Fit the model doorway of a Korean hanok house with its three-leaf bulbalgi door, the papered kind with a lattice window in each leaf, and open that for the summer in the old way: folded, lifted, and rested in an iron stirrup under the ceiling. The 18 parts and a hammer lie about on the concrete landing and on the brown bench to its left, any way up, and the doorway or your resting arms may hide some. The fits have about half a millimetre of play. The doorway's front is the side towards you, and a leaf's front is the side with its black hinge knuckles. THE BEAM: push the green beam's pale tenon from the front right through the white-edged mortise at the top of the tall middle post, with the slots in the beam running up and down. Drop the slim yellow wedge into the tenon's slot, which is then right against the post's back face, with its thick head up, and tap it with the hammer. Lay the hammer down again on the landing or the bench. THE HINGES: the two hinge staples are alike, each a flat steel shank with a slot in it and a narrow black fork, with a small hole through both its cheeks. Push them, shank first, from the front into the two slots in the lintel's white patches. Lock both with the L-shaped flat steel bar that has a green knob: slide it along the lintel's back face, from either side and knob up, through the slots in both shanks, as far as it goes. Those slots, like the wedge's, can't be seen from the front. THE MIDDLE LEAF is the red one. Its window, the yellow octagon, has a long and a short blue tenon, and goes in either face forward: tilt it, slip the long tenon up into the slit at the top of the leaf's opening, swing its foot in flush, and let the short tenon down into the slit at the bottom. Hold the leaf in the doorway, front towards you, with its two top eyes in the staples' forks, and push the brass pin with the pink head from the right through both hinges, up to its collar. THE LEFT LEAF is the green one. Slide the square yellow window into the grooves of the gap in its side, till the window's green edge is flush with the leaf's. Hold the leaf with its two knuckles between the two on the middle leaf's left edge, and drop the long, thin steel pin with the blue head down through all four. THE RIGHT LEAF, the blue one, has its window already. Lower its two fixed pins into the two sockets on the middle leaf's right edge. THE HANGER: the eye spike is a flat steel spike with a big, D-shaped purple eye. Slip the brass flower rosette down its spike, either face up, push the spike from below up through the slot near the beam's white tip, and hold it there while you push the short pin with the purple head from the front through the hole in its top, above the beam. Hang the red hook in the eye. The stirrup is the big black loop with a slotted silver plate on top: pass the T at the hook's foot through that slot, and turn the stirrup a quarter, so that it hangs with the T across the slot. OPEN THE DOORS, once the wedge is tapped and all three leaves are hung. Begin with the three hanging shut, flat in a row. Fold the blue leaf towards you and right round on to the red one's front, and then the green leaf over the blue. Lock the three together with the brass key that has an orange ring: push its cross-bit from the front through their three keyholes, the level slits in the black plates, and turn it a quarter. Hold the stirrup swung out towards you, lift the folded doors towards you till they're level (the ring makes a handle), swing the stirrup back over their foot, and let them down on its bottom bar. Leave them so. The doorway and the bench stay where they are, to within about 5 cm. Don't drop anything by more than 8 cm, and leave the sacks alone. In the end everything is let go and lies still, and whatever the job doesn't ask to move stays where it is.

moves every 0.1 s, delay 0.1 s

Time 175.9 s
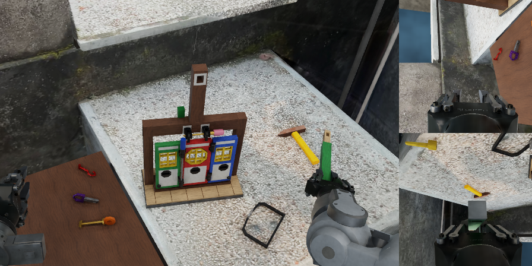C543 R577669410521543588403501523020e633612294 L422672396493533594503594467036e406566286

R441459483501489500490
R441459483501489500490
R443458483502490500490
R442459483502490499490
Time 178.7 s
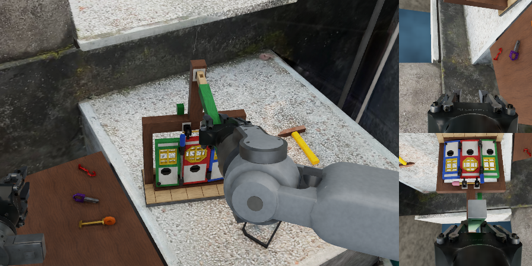C543 R513632407483542589402501481020e610589309 L422672396493533594503594467036e406566286

R500499506
R499500506
R499500506
R499500506
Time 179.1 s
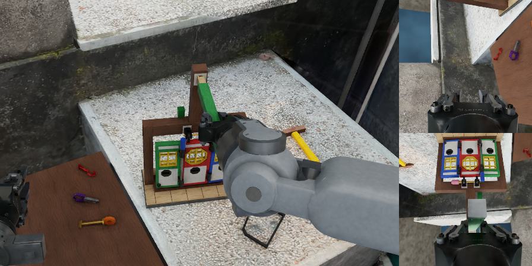C543 R513633409483543589402501481020e610589310 L422672396493533594503594467036e406566286

R499500506
R499500506
R499500507
R499501507
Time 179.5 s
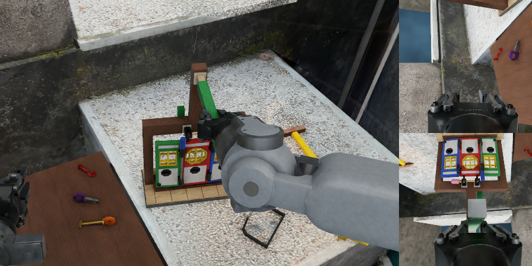C543 R512632410483543589402501481020e609589311 L422672396493533594503594467036e406566286

R500501505
R500502502
R501502502
R501502502
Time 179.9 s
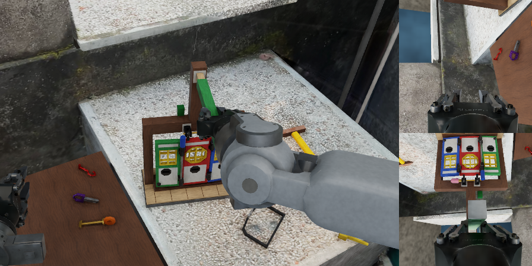C543 R512632411483543589402501481020e609589311 L422672396493533594503594467036e406566286

R501502502
R501502501
R501502501
R500502502
R500502504
R499502506
R498502512
R497503516
R497504517
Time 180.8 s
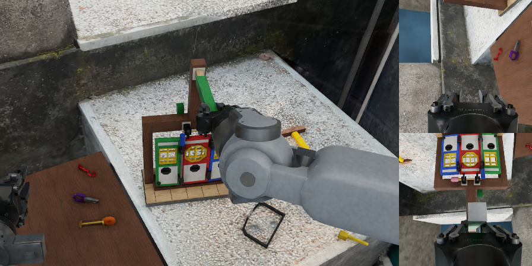C543 R512631414483542589402501481020e607589312 L422672396493533594503594467036e406566286

R497506517
R497507513
R499509509
R500510504
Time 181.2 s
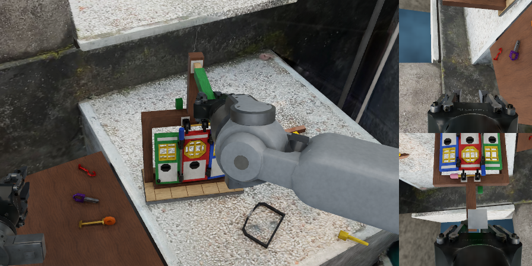C543 R510629420483541590402501481020e605589314 L422672396493533594503594467036e406566286

R500511501
R500512500
R500512500
R501512500
R501512500
R500512500
R500512500
R500512502
R500512504
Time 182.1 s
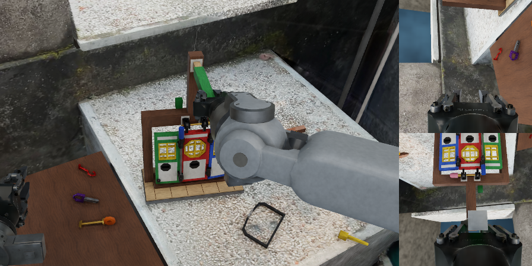C543 R510629421483541590402500481020e605589315 L422672396493533594503594467036e406566286

R499512505
R499513505
R500514505
R500514504
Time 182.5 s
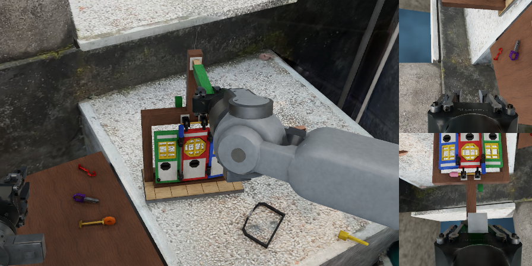C543 R510628423483540590402500481020e604589315 L422672396493533594503594467036e406566286

R500515502
R500515501
R501516500
R501516499
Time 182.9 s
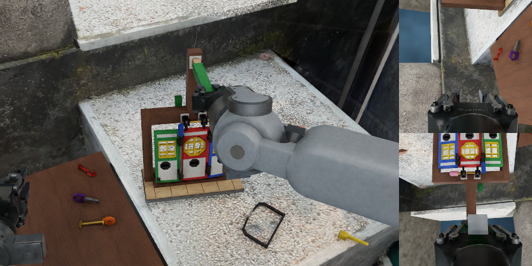C543 R510628424483540590402500481020e603589316 L422672396493533594503594467036e406566286

R501516499
R501516499
R501516499
R501516499
R500515501
R500515503
R500515505
R499515505
R499515505
R500516504
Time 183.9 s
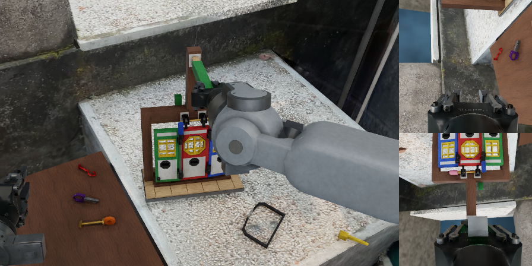C543 R509627426483540590402500481020e602589316 L422672396493533594503594467036e406566286

R500516502
R500517501
R501517500
R501517500
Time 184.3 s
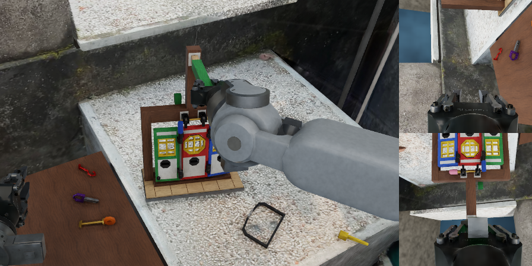C543 R509627427483540590402500481020e602588317 L422672396493533594503594467036e406566286

R501517500
R501517500
R501517499
R501517499
R501517500
R500517502
R500516504497500499490
R500500500500500500490
R500500500
R500501499
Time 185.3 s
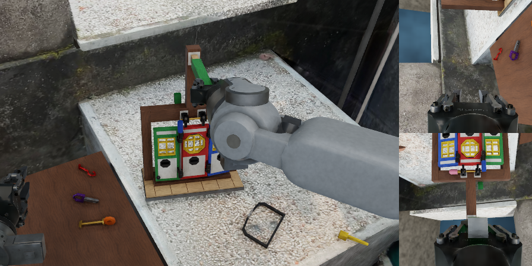C543 R509627427483540590402501481020e602588317 L422672396493533594503594467036e406566286

hold
R501501499
R501501498
R501501497
R501501498
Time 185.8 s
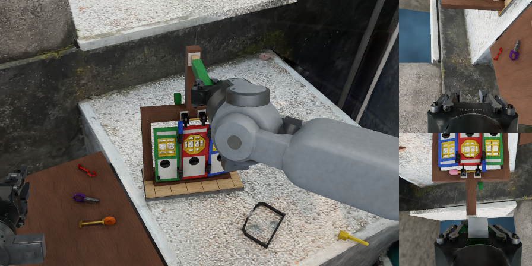C543 R509627427483541590402501481020e602588317 L422672396493533594503594467036e406566286

R501500498
R501500498
R501500497
R501500497
